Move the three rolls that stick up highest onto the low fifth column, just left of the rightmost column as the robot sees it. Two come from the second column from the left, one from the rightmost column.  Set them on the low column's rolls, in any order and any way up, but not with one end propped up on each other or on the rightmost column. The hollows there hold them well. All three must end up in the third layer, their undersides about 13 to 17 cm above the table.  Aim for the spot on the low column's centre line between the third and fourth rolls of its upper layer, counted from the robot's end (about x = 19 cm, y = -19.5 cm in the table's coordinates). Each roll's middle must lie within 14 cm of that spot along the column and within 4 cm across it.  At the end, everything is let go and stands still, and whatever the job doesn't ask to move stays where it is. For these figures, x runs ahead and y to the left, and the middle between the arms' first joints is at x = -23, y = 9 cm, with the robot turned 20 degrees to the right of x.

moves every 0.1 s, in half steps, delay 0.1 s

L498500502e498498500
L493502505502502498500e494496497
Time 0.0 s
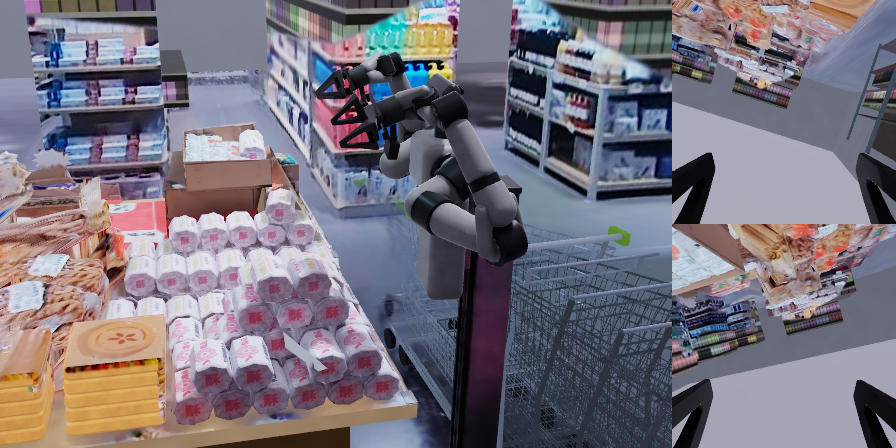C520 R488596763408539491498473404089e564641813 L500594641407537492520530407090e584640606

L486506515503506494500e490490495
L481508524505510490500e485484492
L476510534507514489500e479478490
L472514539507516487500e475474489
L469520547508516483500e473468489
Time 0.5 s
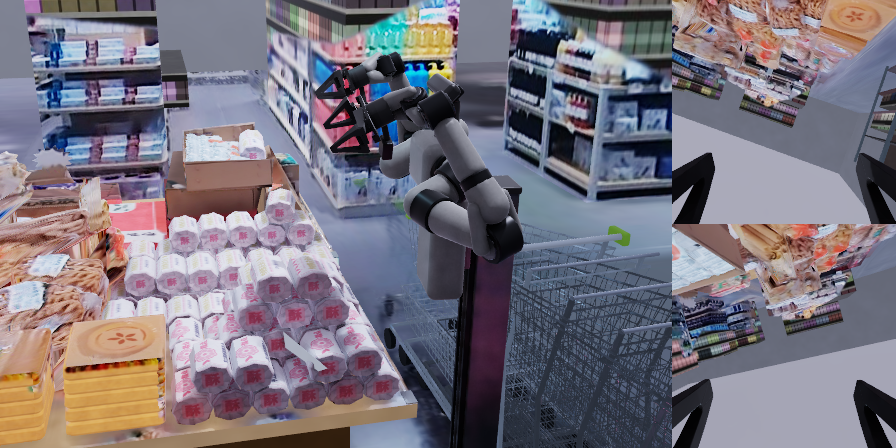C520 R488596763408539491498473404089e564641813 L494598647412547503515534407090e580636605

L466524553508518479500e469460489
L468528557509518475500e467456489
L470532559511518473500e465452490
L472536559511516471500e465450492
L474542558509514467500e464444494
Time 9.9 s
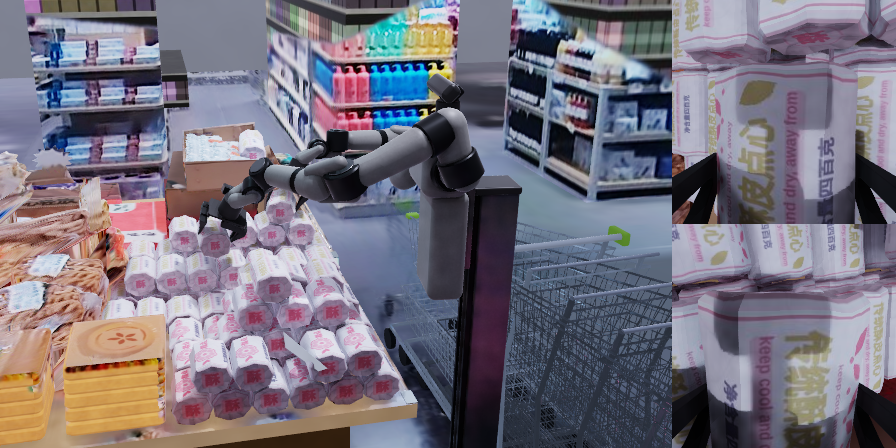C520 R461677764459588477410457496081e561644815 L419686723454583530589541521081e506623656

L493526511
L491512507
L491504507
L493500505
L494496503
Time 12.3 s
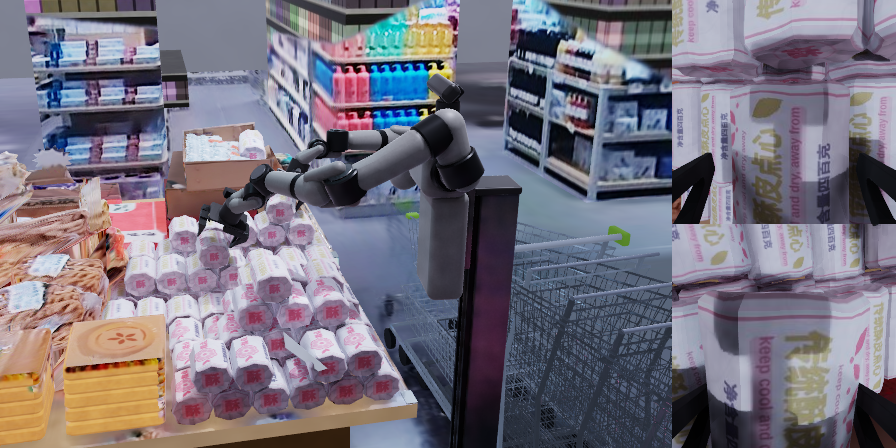C520 R462677764459588477410457496081e561644815 L420685727453582533588543520090e507624654

L534408441
L544422408
R500480498 L549446376
R498460498 L548458368
R475448465500498502490 L553464371
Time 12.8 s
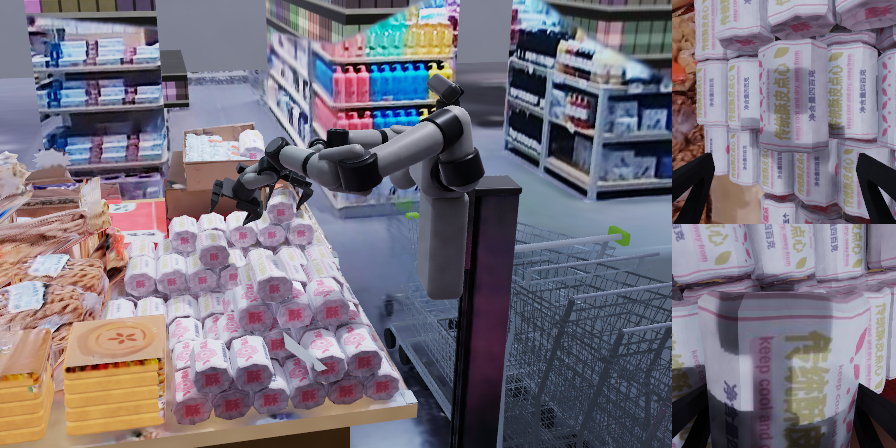C520 R462674763461589477409458495081e557640815 L432666708452581533588544520090e518611636

R454450435500494504490 L557464377498500498500
R439466407502486504490 L555468375
R432482399502484504490 L555470373
R434492397504482504490 L559478373
R438496399504480502490 L561482374
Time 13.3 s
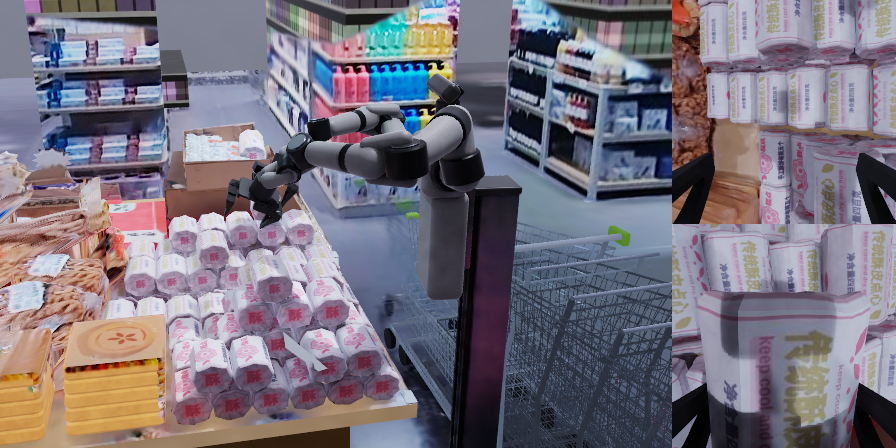C520 R449669742462588472411457487081e537622811 L447657680453582533588543518090e541600617

R448520416502486502490 L561488374
R457546433502492502490 L561490372500498500500
R478570460 L561494374
R488572479e465492472 L561498374
R490562495e476488479 L555502391
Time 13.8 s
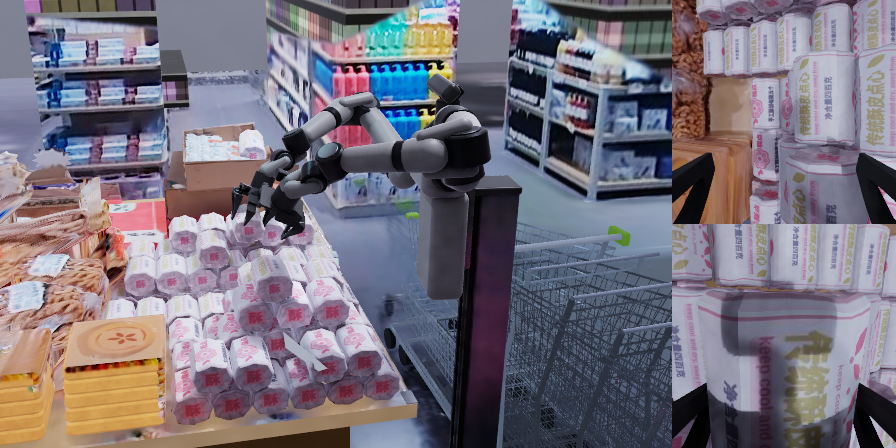C520 R441679728464589471412457479081e521613800 L460654653452581535588544518090e566593611

R490546499 L548502404
R489526493498498504490 L536504425
R490528499 L528508447
R490524501e486480482 L515506469
R490514499e486472480 L509508487
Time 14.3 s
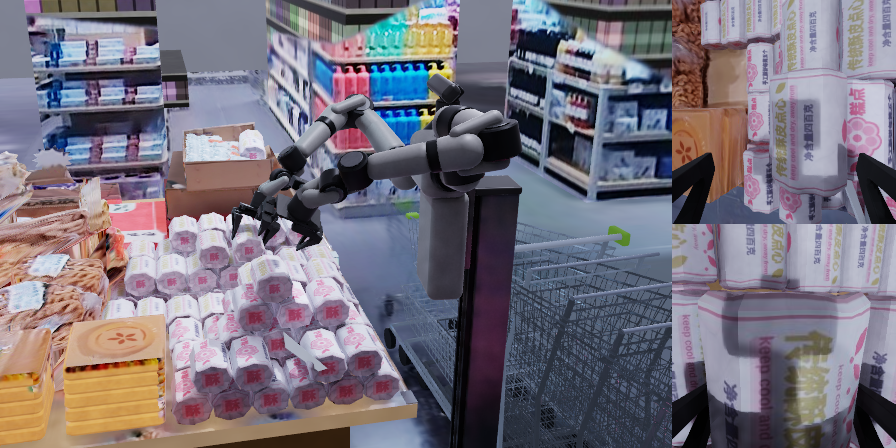C520 R441693728465589470411459480081e517613797 L469653635452581534588544519090e579590612

R490494497 L505508494
R496492496 L504508496
R496494500 L504506496
R494492499 L504506496
R494492499 L502506496
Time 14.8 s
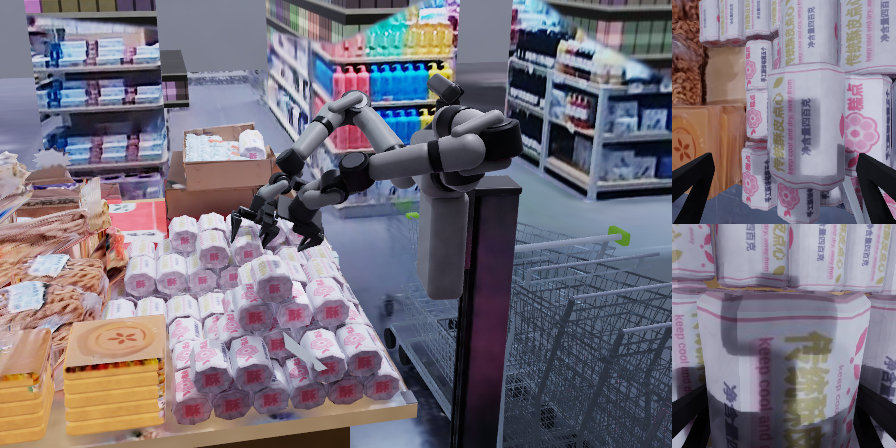C520 R440693728465589471412458479081e515610795 L470654635452581534588544519090e580589612

R496494498 L502504496
R496494498
R498496498
hold
hold
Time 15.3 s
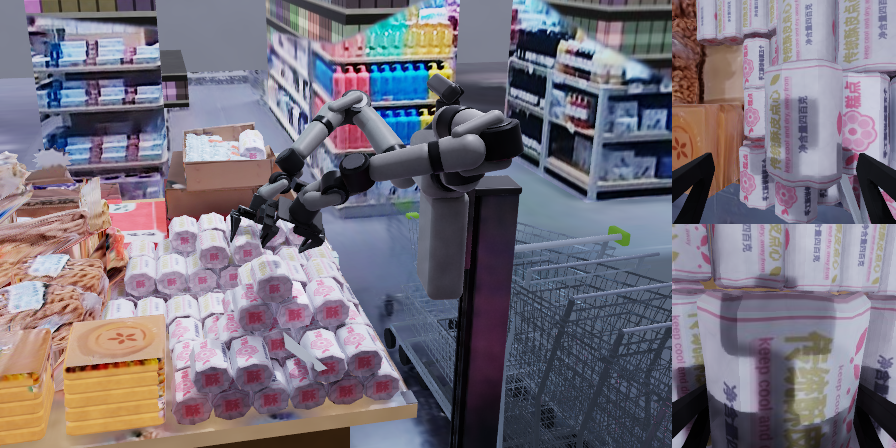C520 R439692728464589470412457479081e515610795 L470654635453581534588543519090e580590612

hold
hold
R498500500498500502514 L493516509
R498498500500500502510 L488534517
R500500502500500500508 L483554524500502498500
R502504502e493478487 L481564528
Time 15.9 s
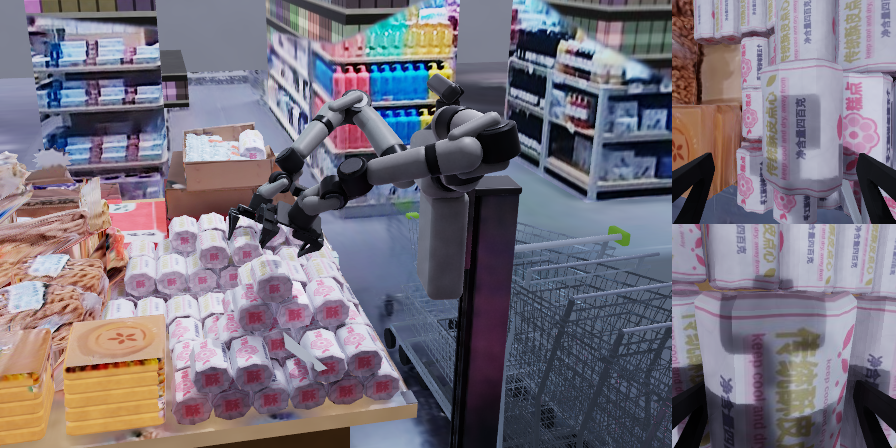C520 R439691727463588470413456480089e516609795 L469660637453582534588543518090e577591611

R508488503e501468492 L480562518
R510464501 L485558507
R519436506 L486548499
R522418516 L488540501
R532410543498504504500 L489530505
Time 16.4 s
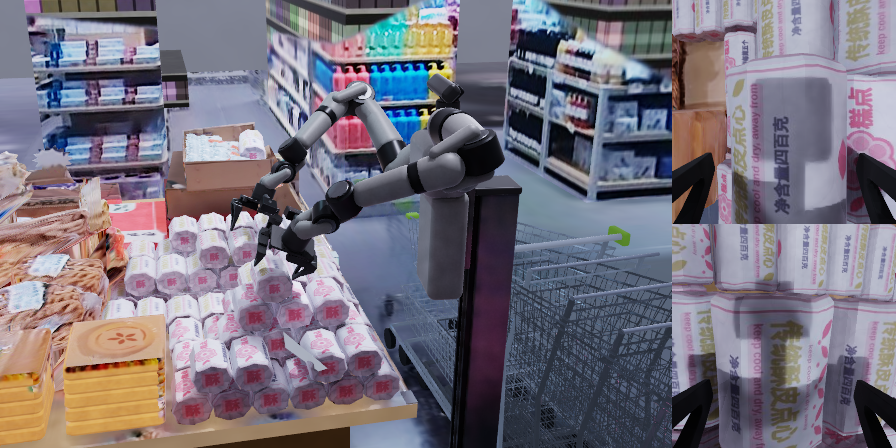C520 R442680728463588469413456478089e522607799 L465673638454582533589542519090e569596609

R541414569497504510500 L491522505
R546426585495502514500 L493510505
R546426585492502517500e634712588 L495502506
R549426587490502521500e644742549 L496498504
R559448613488508517500e650710511 L495498506
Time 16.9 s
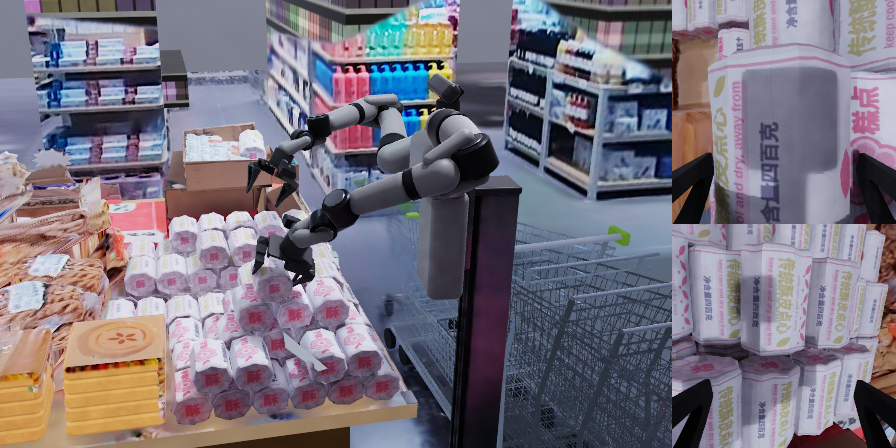C520 R452656746449580468422442477089e546624814 L465676638454582533589542519090e567597609

R566480617489506507500e632650485 L498498504500500502491
R558468598493502509500 L498500502500500502491
R549452593495502508500 L500500500500500500482
R547454593496502504500 L500500500500500500482
R542460577 L500500502500500500482
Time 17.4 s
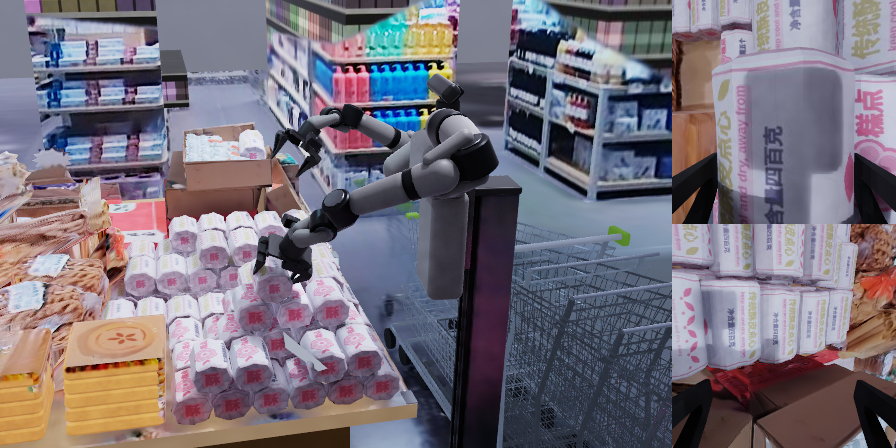C520 R465647770443575467426436482089e569654811 L464676638453582533588543519081e567597609

R536466562 L500500500500500500491
R526476541 L500500500500500500491
R519480530e512494499 L500500500500500500491
R511492511e510490503
R502506500
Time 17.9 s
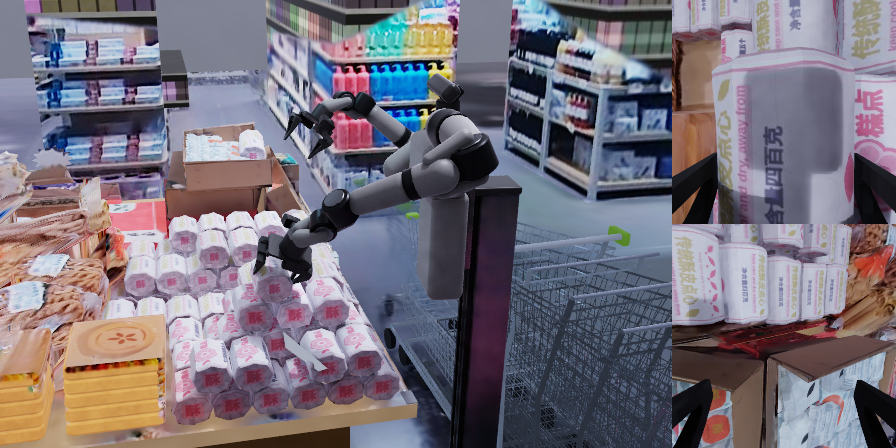C520 R473638785441574467427434484089e574657809 L464676638453582533588543519081e567597609

R499512490498494496500
R499508490
R499506492
R499506492
R499504494
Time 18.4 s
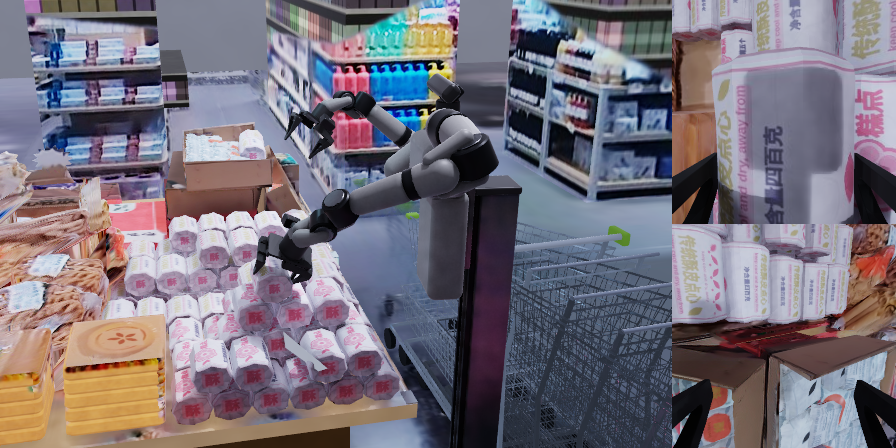C520 R473639784442574466426435483089e575657809 L464676638453582533588543519081e567597609

hold
hold
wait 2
L501480506
L501460514
L500458558
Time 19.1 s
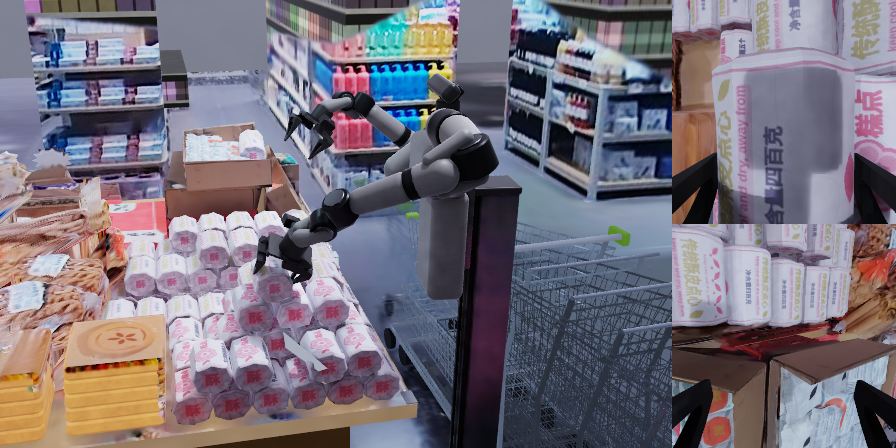C520 R473639784443575465426435482089e575657809 L465675640455583534590541518081e566597609

L491458592
L489470626
L492480642
L494486642502502504490
L492486640
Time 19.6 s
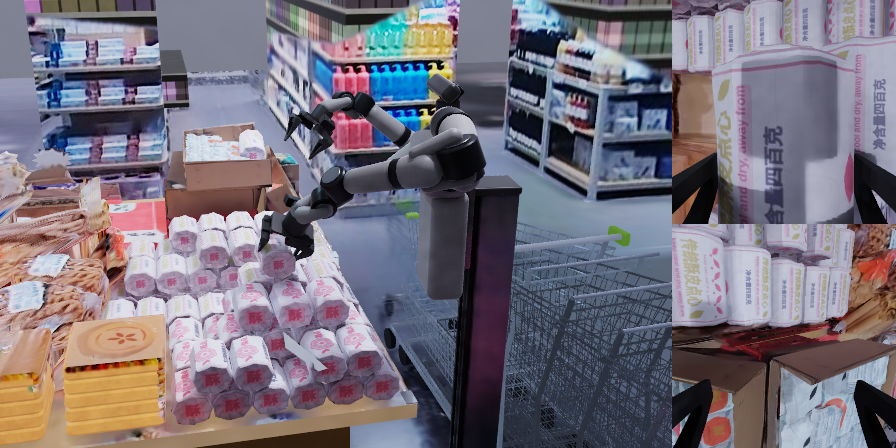C520 R473639784443575465426435482089e575657809 L465672667454583532589541520081e556599611

L492486642500500504490
L491482646
L493480648
L495486646502502502490
L496492640
